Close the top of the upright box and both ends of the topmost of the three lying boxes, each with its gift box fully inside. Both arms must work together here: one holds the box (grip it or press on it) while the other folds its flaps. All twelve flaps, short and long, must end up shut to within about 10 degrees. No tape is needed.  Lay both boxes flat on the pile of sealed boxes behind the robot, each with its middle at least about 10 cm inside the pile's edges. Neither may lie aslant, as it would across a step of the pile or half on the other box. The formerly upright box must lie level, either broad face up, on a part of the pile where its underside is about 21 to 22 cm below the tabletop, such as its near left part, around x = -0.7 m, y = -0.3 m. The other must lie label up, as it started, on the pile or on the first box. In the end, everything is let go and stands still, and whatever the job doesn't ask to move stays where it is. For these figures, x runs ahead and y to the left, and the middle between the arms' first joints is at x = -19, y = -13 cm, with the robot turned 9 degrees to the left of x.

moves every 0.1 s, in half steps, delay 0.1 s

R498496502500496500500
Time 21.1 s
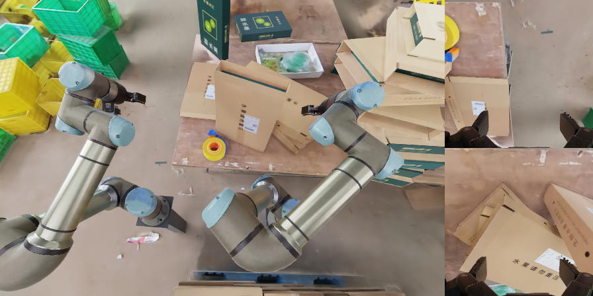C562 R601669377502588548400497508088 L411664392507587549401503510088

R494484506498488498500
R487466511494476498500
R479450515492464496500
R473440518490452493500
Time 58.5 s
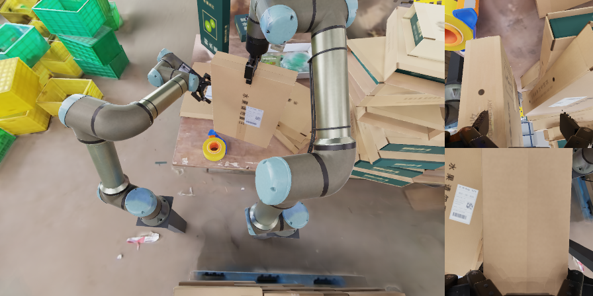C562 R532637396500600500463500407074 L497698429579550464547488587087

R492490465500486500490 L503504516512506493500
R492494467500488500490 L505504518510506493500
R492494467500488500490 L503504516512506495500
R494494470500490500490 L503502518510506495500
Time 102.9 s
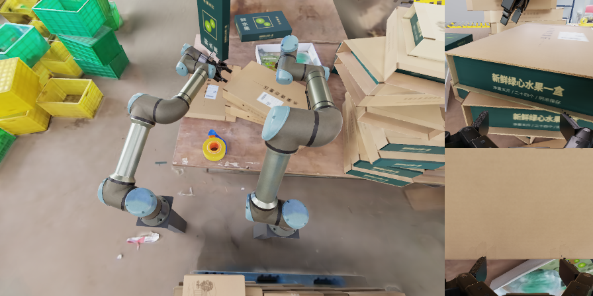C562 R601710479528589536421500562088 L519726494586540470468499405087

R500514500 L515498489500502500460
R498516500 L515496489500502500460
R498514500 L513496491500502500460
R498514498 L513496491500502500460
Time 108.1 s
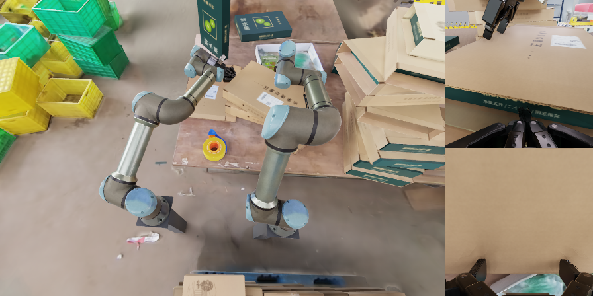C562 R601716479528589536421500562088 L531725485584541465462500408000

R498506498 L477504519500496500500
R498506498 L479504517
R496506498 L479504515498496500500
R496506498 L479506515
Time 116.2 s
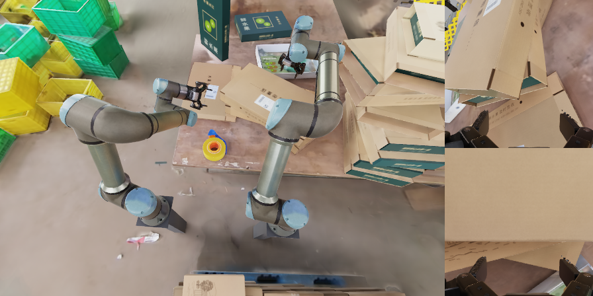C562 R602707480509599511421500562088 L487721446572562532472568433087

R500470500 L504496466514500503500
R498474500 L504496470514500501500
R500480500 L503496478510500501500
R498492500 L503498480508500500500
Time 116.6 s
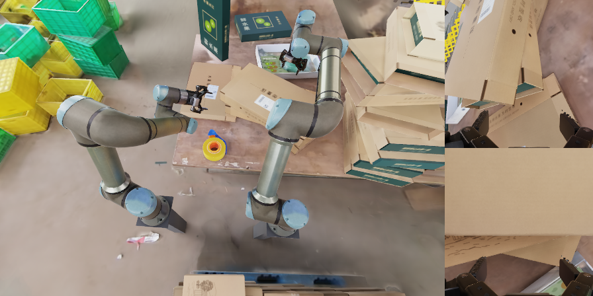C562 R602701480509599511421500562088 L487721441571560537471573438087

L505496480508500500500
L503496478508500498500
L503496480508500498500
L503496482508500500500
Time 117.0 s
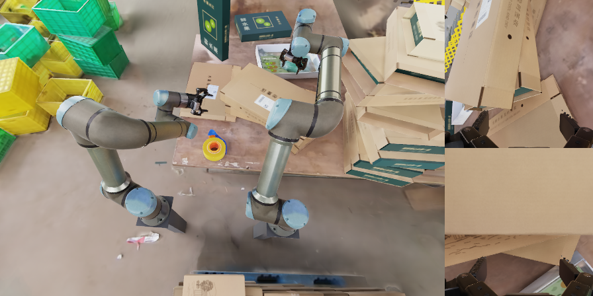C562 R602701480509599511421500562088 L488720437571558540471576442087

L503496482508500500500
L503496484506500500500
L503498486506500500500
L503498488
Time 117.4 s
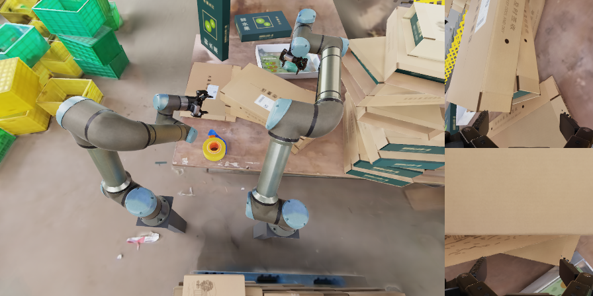C562 R602701480508599511421500562088 L488720434571556542471578445087

L503496488504502500500
L501496490504502498500
L503496490
L503498490504500500500
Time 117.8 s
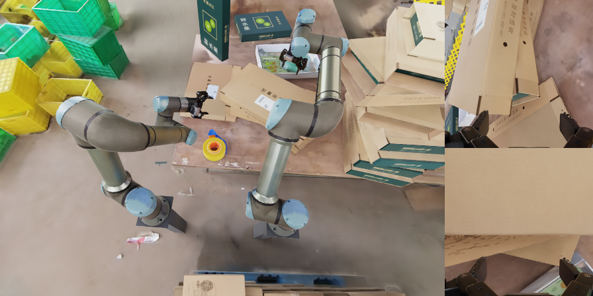C562 R602701480508599511421500562088 L489720433571555543471580447087

L502500492
L500498492
L500496494504500498500
L502496492
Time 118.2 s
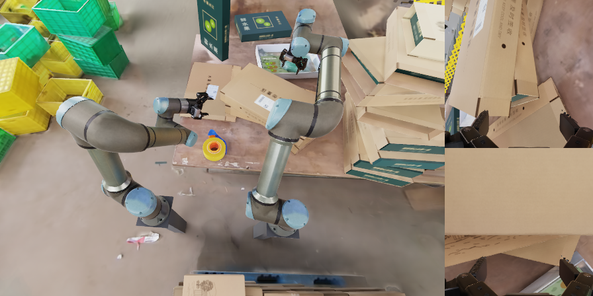C562 R602701480508599511421500562088 L489720431571555544471580448087

L502498494
L502500492
L500498494504500500500
L500498492
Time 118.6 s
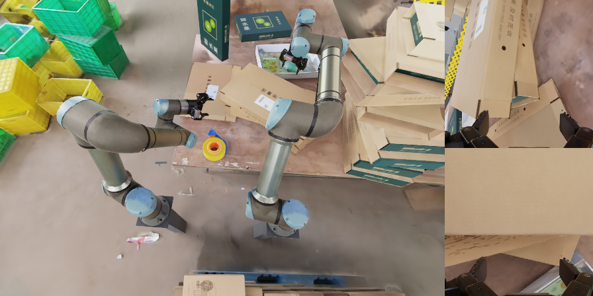C562 R602701480508599511421500562088 L489720430571554545471581449087

L500498494
L502500494
L502496494502500500500
L500496494
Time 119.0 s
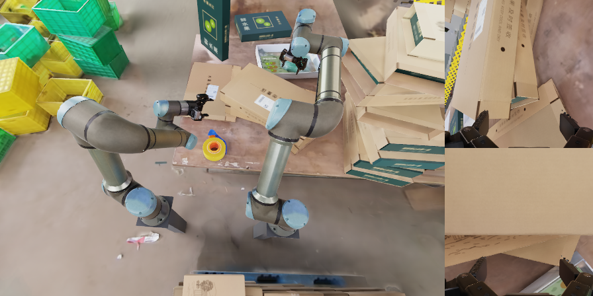C562 R602701480508599511421500562088 L489720430571553545471582450087

L500496496
hold
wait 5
R501496488498502502500
R503484456496506506500
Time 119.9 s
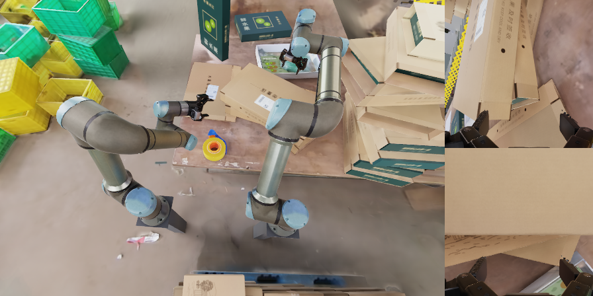C562 R602701480508599511421500562088 L489720429571553546471582451087

R501466408491512513500
R496448358489520521500
R483440317484526529500
R467438282482532533500
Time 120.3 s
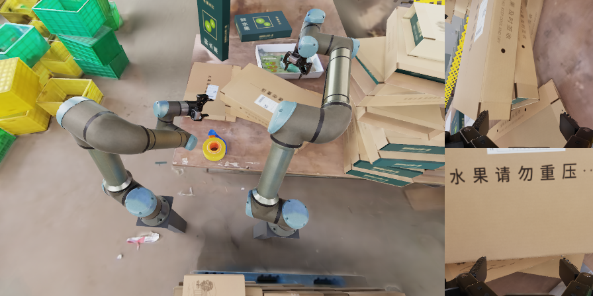C562 R601695461499600504427496568088 L489720429571553546471582451087

R448442256480538537500
R427450243480542539500
R407462242480544541500
R389478253480544541500
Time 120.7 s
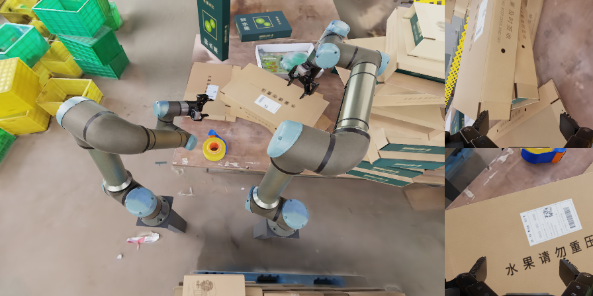C562 R591685417475597494447491584088 L489720429571553546471582451087

R379494274480544539500
R378508302480542535500
R386516337482538531500
R401520372486532527500
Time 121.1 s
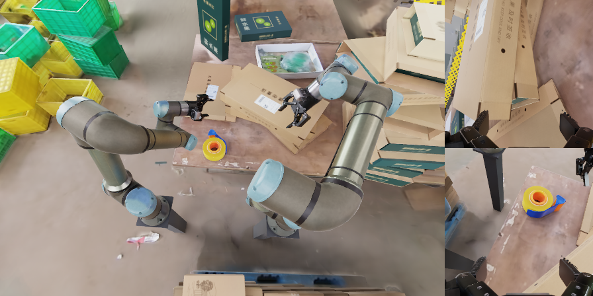C562 R569684377450587492474493596088 L489720429571553546471582451087

R423520409491524521500
R453514447493514512500
R479508477496506504500
R494502494
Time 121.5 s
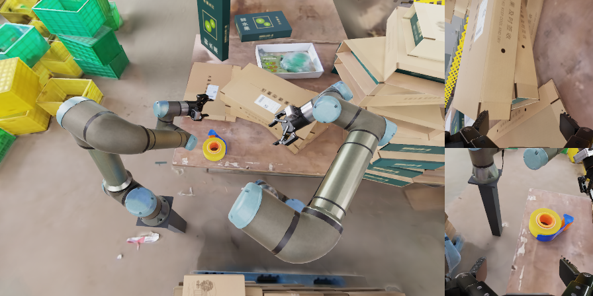C562 R556687361440580495488497599088 L489720429571553546471582451087

hold
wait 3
R512494497498504500500
R545474489492514498500
R586448471482526493500
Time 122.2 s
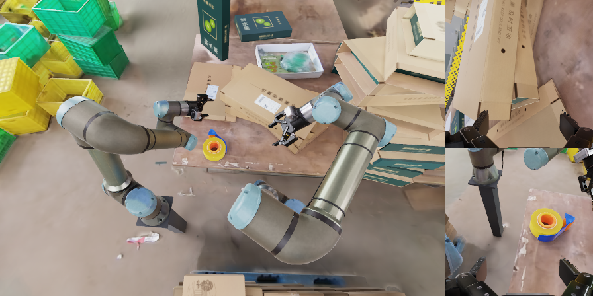C562 R557687360440580495490499599088 L489720429571553546471582451087

R613422451475536490500
R620408429468542492500
R609402416468544494500
R587408411470540496500
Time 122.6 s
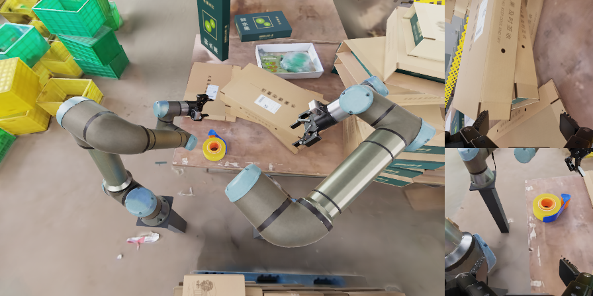C562 R576673350442582495513515598088 L489720429571553546471582451087

R559422421474534496500
R533448448482522499500
R513476477492510500500
R504494494
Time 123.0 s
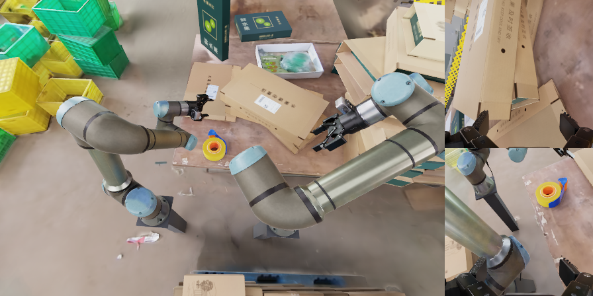C562 R587660338443582494531529591088 L489720429571553546471582451087

hold
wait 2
L511500479
L530500440
L535500424
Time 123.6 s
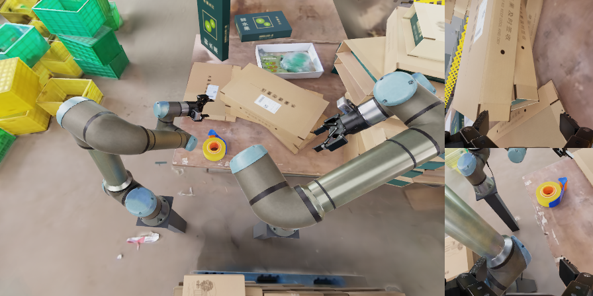C562 R587660337443582494532529590088 L491720426571553546471582451087

L521500453
L505500486
hold
hold
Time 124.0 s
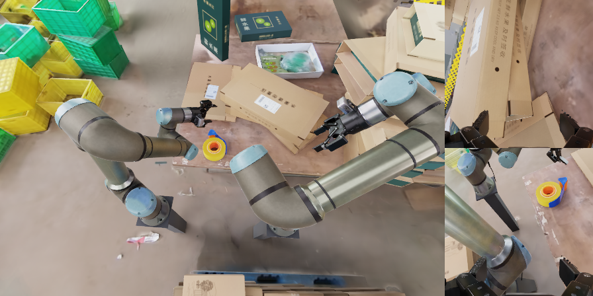C562 R587660337443582494532529590088 L494720419571553546471582451087

hold
L506500504502500500500
L521502511508498502500
L545504521514496503500
L569506526520492503500
L588504529524490501500
L605502524528488500500
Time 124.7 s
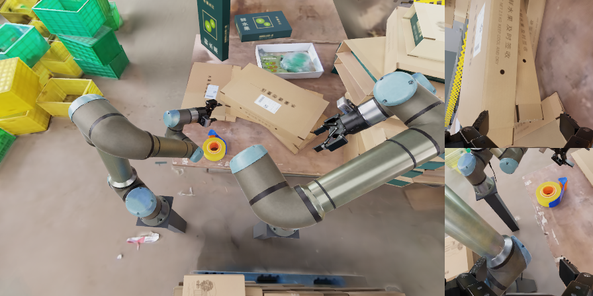C562 R587660337443582494532529590088 L503720422569549553471586458087

L613500515530488498500
L618500501530486496500
L615500487529484492500
L608502470527482490500
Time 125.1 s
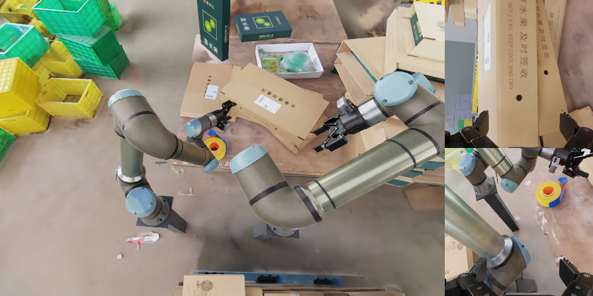C562 R587660337443582494532529590088 L523720425565536567476593473087

L597504458523484487500
L581508449521484485500
L565510448517486485500
L549512451513488487500
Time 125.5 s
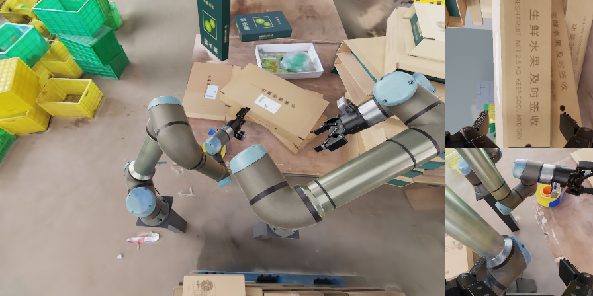C562 R587660337443582494532529590088 L540720417559520578487598485087

L534510460507490490500
L520510473504494494500
L509506487
L502504496
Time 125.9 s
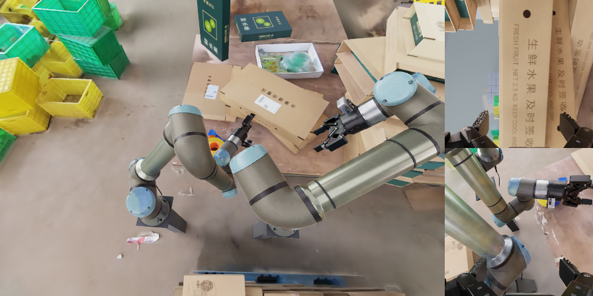C562 R587660337443582494532529590088 L546722410556512582493599490087

hold
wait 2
L510502509504500496500
L519502515508500492500
L525504522513500491500
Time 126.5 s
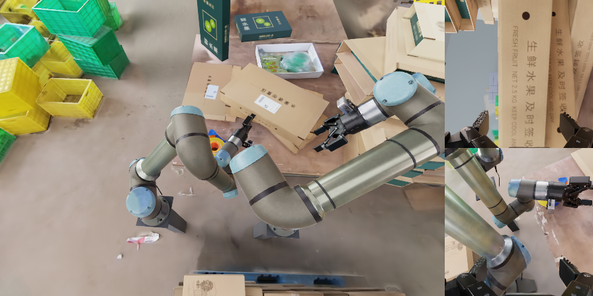C562 R587660337443582494532529590088 L547722411556510582495599491087

L525504522512500493500
L521504519512500493500
L519502519506500496500
L517502517
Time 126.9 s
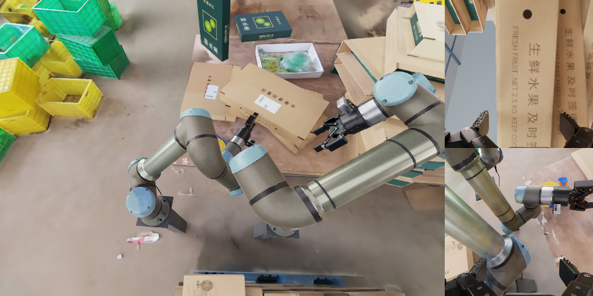C562 R587660337443582494532529590088 L552722414556501583500600499087

L517502517
L515500515
L513502515
L511502513
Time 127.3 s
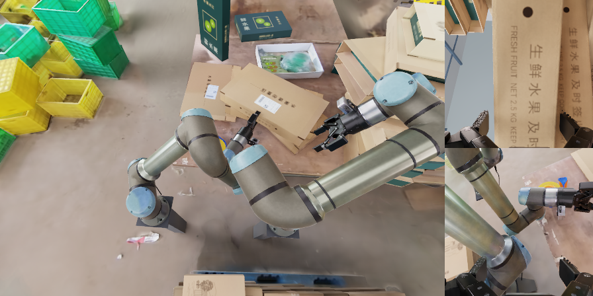C562 R587660337443582494532529590088 L555722417556501583500600499087

L511502513
L509502511
L509500511
L508502508
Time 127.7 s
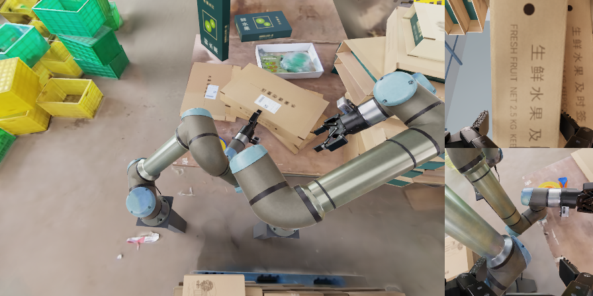C562 R587660337443582494532529590088 L557722419556501583500600499087

L508500508
L506502506
L506502506
L506502506
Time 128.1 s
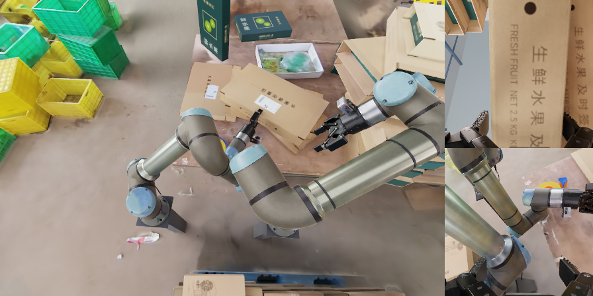C562 R587660337443582494532529590088 L558722420556501583500600499087

L506502506
L506500506
L504502506
L504502506
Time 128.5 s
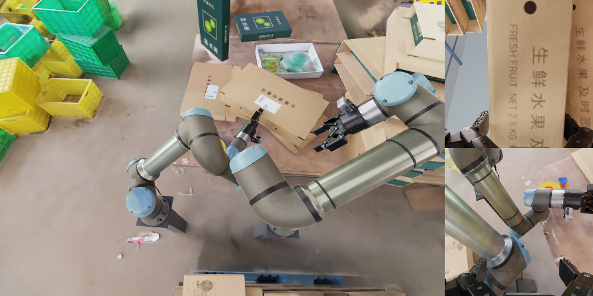C562 R587660337443582494532529590088 L559722421556501583500600499087

L504502504
L504502504
L504500504
L504502506
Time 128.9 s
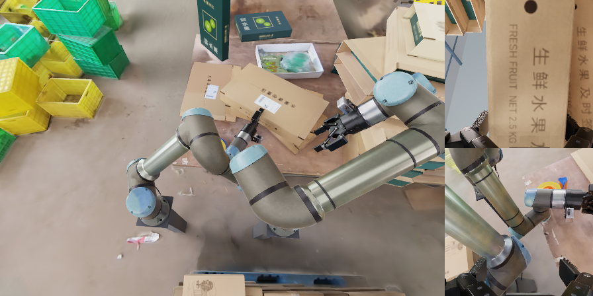C562 R587660337443582494532529590088 L560722421556501583500600499087

L504500506
L504502506
L504502504
L502502504
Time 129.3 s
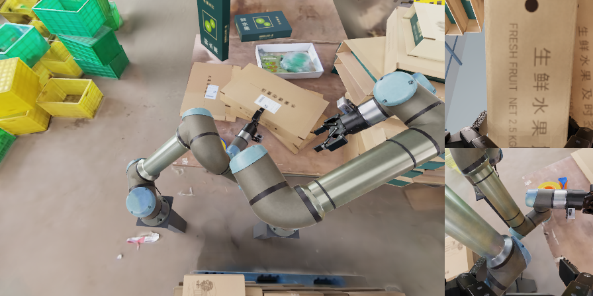C562 R587660337443582494532529590088 L561722422556501583500600499087

hold
hold
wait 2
R500500500500500500460 L500500500500500500460
R500500500500500500460 L500500500500500500460
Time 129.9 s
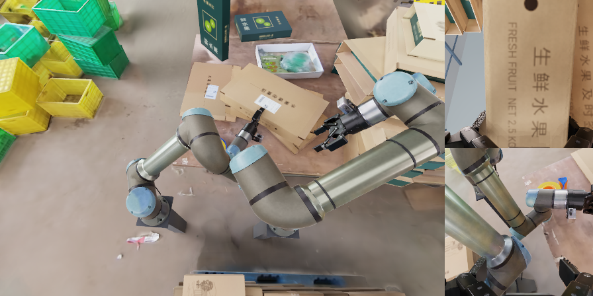C562 R587660337443582494532529590087 L561722422556501583500600499087

R500500500500500500460 L500500500500500500460
R500500500500500500460 L500500500500500500460
R500500500500500500460 L500500500500500500460
R500500500500500500460 L500500500500500500460
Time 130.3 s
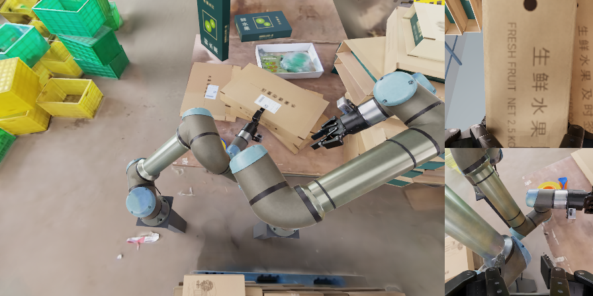C562 R587660337443582494532529590042 L561723423556501583500600499075

R500500500500500500463
R500500500500500500478
R500500500500500500492
hold
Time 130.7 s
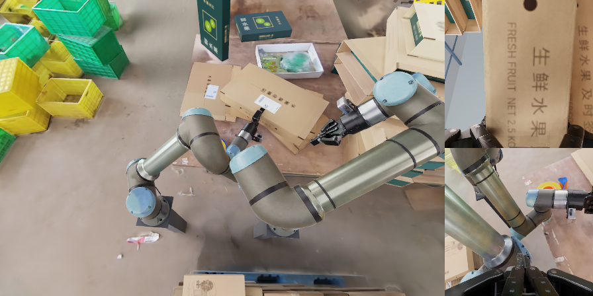C562 R587660337443582494532529590001 L561723423556501583500600499075

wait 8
L500492502498500502490
L502484502496500504490
L502474504492500506490
L502466504492500506490
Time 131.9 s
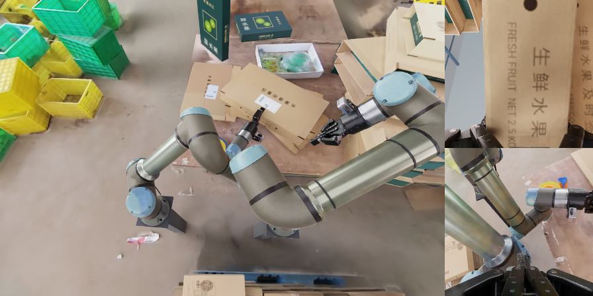C562 R587660337443582494532529590000 L561722423556504583498600497075

L502462504490500507490
L504462504490500507490
L502468504492500506490
L504468504494500506490
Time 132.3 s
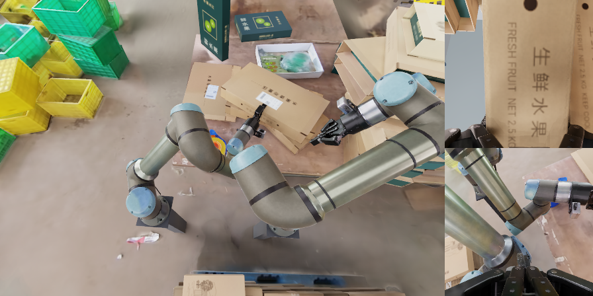C562 R587660337443582494532529590000 L562716424556512582492599491075

L504466506492500506490
L504468506492500506490
L504468506492500504490
L504466506492500506490
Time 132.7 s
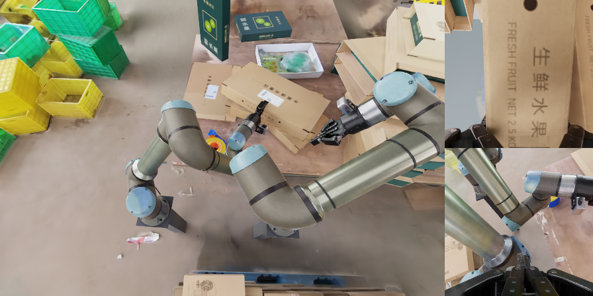C562 R587660337443582494532529590000 L563712425555519581488598485075

L504466506492500506490
L504466508492500506490
L506466508492500506490
L506466508494500504490
